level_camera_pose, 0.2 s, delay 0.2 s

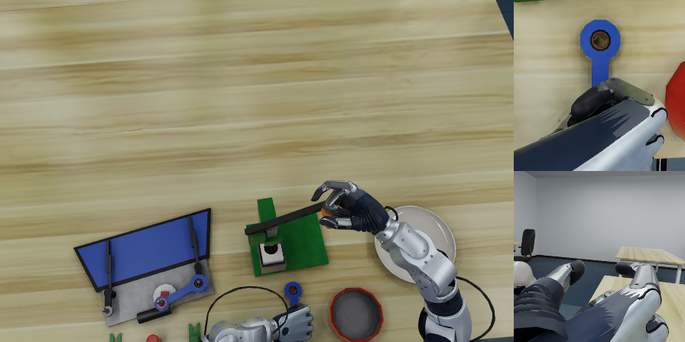R 85 618 226, -93 -25 -28, -28 -5 96, 28, tips 12 74 136, 13 115 135, -1 78 86, -15 79 84, -29 84 78. L 66 1019 99, 4 96 26, 100 -6 6, 16, tips -4 84 130, -7 114 131, 4 82 83, 18 84 81, 32 88 73. Camera 1030, -2 90 43, 100 2 0
R521655307407475472472495596028t500500500i500500500m500500500r500500500l500500500 L516755275504596526600494506016t500500500i500500500m500500500r500500500l500500500

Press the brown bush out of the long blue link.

R521655307407475472472495596032 L517749275506596528600493505000
